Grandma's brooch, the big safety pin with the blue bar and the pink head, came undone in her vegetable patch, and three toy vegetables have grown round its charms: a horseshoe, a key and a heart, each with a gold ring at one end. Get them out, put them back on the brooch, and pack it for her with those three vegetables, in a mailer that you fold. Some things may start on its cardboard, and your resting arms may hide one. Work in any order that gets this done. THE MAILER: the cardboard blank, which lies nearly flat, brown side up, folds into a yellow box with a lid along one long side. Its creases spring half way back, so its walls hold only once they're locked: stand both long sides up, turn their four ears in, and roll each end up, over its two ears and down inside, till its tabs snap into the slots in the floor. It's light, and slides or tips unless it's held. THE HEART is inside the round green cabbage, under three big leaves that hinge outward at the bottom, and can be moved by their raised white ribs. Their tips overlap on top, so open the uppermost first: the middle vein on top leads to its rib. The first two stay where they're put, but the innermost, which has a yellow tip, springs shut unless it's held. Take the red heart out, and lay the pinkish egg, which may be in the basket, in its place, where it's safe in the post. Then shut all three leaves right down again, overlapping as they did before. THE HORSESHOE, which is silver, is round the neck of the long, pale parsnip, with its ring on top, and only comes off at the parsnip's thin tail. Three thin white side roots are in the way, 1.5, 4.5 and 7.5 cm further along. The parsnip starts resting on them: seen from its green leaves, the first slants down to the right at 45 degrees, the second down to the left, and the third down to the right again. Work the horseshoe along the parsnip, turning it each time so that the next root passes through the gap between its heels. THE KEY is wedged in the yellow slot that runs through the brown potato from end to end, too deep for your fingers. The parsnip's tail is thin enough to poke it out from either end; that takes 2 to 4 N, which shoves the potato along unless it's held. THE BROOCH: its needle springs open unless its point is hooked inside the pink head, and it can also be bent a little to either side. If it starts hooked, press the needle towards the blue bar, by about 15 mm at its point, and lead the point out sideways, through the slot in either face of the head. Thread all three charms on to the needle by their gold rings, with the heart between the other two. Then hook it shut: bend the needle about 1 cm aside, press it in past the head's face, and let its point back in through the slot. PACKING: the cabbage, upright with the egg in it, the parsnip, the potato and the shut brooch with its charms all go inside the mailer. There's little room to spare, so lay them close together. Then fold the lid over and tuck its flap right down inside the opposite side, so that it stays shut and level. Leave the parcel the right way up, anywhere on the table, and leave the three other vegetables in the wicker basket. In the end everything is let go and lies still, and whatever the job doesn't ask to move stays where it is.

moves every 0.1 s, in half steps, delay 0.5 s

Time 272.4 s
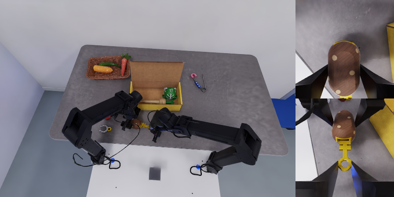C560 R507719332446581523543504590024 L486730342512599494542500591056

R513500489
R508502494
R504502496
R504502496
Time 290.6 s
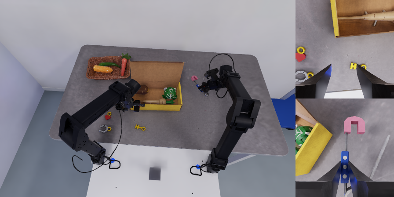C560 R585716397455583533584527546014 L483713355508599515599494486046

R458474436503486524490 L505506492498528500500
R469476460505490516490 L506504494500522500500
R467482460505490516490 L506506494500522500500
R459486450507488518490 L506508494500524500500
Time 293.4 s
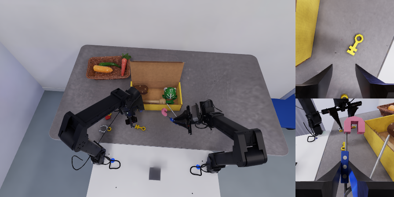C560 R538711338406535505512519597014 L487724344518598499517495402042

R488490493527492508490 L511512491498522494500
R490490493522494507490 L511514491498518494500
R490492493520494507490 L509514491498518494500
R490492495520494507490 L509514491500516494500
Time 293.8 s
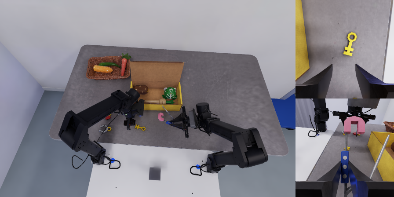C560 R533711335404529503501495600014 L487727342520598495491497400042

R490492495520494505490 L511514491500516494500
R492492495518496505490 L511512491498514496500
R498494498512498503490 L510506493498508496500
R500494502508500501490 L506502494498504496500
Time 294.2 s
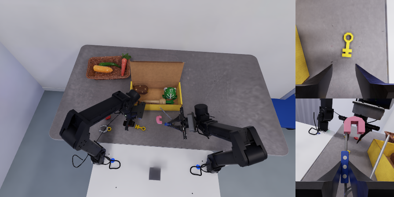C560 R531711333403525502497482598014 L488729341521598493478498402042

R500494502 L506500494
R500494502 L506498494
R500492502 L506498494
R500492502 L505498492
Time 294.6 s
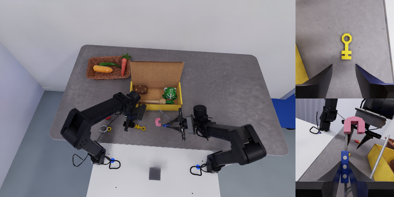C560 R529712331403523500494474596014 L488732341521597493471499404042

R500492502 L505498492
R500492502 L506498494
R500492502 L506500494
R500494502 L505500492
L506500494
L506500494
L506498494
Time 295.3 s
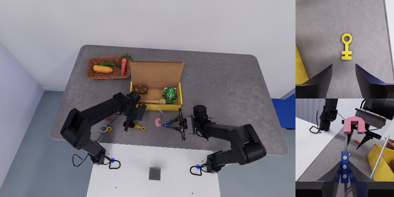C560 R529712331403523501494473596014 L488732341522597493470500405042

L506498494
L506500494
L506500494
L511516489496502496500
L515530487494502496500
L515528487494502496500
L515522491496502494500
L515520491496502494500
L515520489496500496500
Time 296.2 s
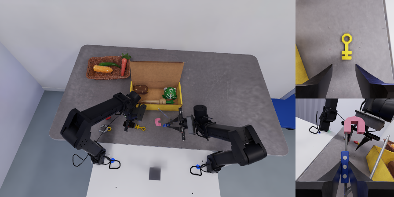C560 R529711331402522501495471596014 L489732341522597493470500405042

L513516489
L511516489
L507512492
L509510491496502496500
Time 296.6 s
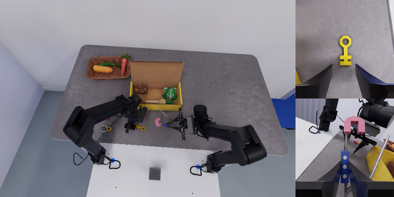C560 R529711331402522501495471596014 L490737340522597492469499405042

L511510489494502494500
L509510489494502496500
L507506490494502496494
L507506490496502496494
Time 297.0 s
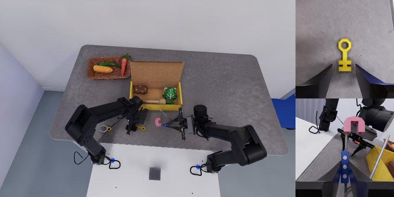C560 R529711331402522501495471596014 L491741339523597492469499405042

L505506490496502498488
L503506490496502498488
L501506492496500500488
L500506492496500500488
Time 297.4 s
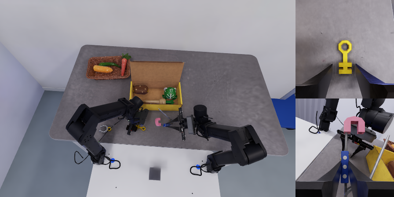C560 R529711331402522501495471596014 L492742339524597491469499405041

L500506492496500500488
L500506492496502500488
L500506492496502500494
L500506492496500500494
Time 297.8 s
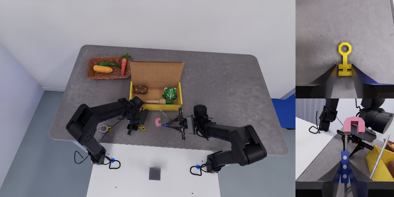C560 R529711331402522501495471596014 L493742338525596491468499405026

L500506492496500500494
L500506492496500500504
L500506492
L500506492
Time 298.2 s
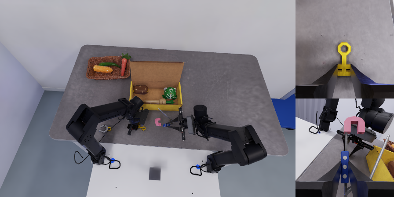C560 R529711331402522501495471596014 L493742338525596491468499405023

L500506492
L500506492
L500506492
L500506492
L500506492
L500506492
L500506492
L500506492
L500506492
L504466496494498492500
L510428499491494485500
L524408506488490473500
L533412512486488465500
L537416514484490463500
L541414517484492461500
L541412515486494461500
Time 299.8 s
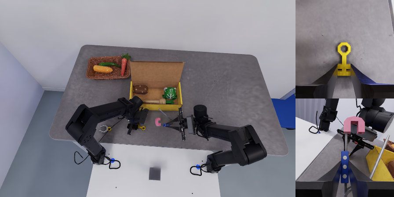C560 R529711331402522501495471596014 L493739339527596490470499405023

L541412517485494459500
L541410517487498459500
L541410519487500459500
L547428513494506460500
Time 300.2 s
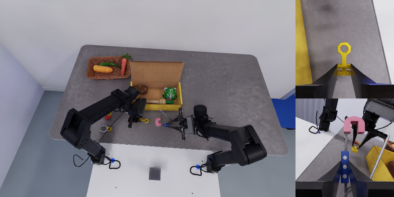C560 R529711331402522501495471596014 L499722343546588487477498403023

L553446511500510462500
L536468506502508476500
L520480503503504486500
L508486498500502494500
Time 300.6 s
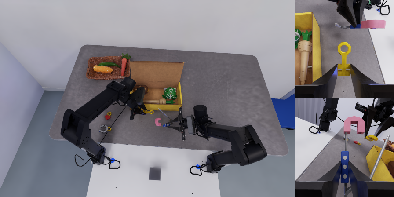C560 R529711331402522501495471596014 L507706347566573484480497402023

L506490498
L506490496
L506490496
L506490496
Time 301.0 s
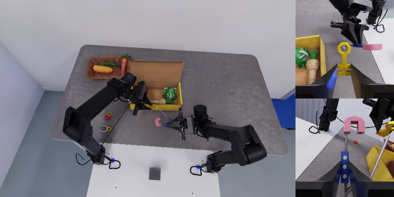C560 R529711331402522501495471596014 L514699349577561481476500403023

L504490496
L506490496
L506490496
L504490496
L504490498
L504490498
L504490498
L504490498
L514502493
L519520491
L519524491
L516518497
L514516499
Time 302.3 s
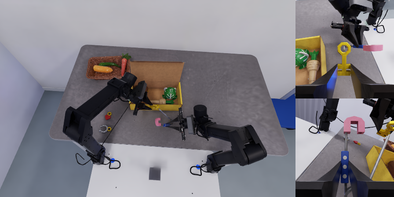C560 R529711331402522501495471596014 L514698349578560481476500403023

L512520497
L520536493
R498494498504496504490 L529550490
R498488498506496506490 L521546491500500506500
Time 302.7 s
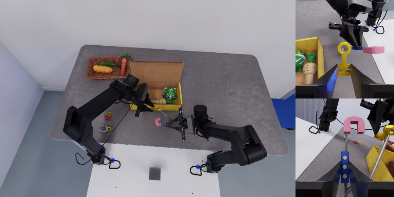C560 R529711331403522501495471596014 L517701348578559480475500403023

R496482500510494505490 L515550491499498510500
R496482500510494505490 L515550489497498510500
L522534493
R502510500494504496490 L514518499
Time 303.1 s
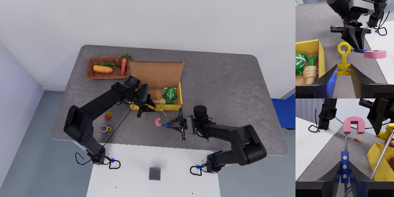C560 R530713331403524502496475597014 L521702348581555481475502403024

R502510500494504496490 L512516499
R502510500496504496490 L512516499
R502512500494504496490 L512518499
R502512500494504496490 L510516499
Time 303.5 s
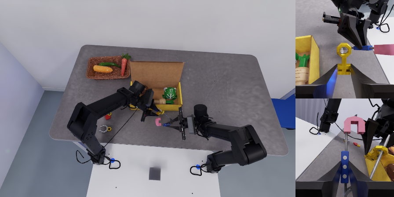C560 R529709331402520500493469595014 L524711346578559479475499403024

R502512500494504496490 L510514499
R502512500494504496490 L510514499
R502514500492504497490 L510514499
R502514500492504497490 L506510500
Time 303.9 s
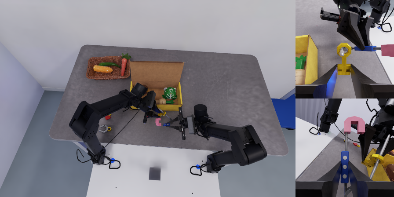C560 R529709331402520500493468595014 L527714345579558479475499403024

R502512500492504495490 L502506502
R502512500494504494490
R502512500494504496490
R502512502494504496490
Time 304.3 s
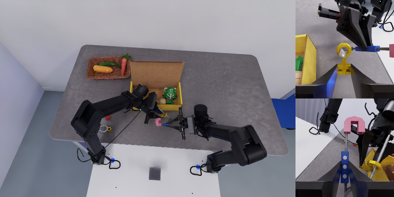C560 R529709331402520500494467594014 L528716345579558479475499403024

R502512502494504496490
R502512502492504495490
R502512502492504495490
R502512500494504496490
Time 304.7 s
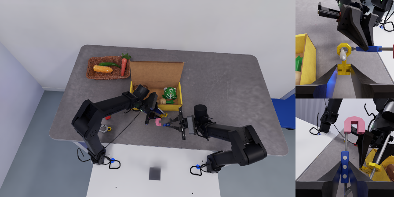C560 R529709331402520500494468595014 L529717345578558479475499403024

R502512500494504496490
R502512502494504496490
R502512500494504494490
R502512500494504494490
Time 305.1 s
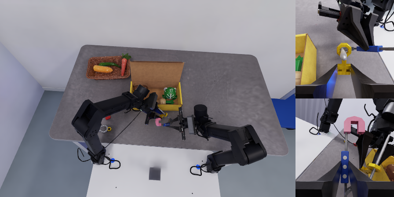C560 R529709331402520500494468595014 L529717345578559480475500403024

R502512502494504496490
R502512504494504496490
R502512502494504496490
R504512502494504496490
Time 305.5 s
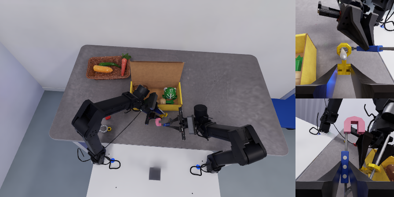C560 R529709331402520500494468594014 L529717345578559480475500403024

R504512502494504496490
R504512502494504496490 L500500500500500500516
R502512500494504496490 L500500500500500500516
R502512500494504496490 L500500500500500500511
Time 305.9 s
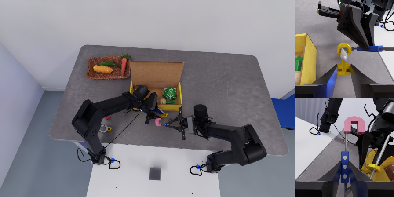C560 R529709331402520500493468594014 L529717345578559480475500403024

R502510502494504496490
R502508502496504496490
R502508502496504496490
R502508502496504496490
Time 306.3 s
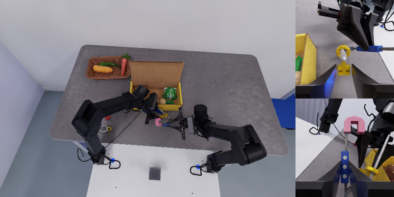C560 R529709331402520500494468595014 L529717345578559480475500403032

R502508502496502496490 L464474506
R502508502496502496490 L429448514500498502500
R502508502496504496490 L421458513493490510500
R502508502496504498490 L432488500485482517500
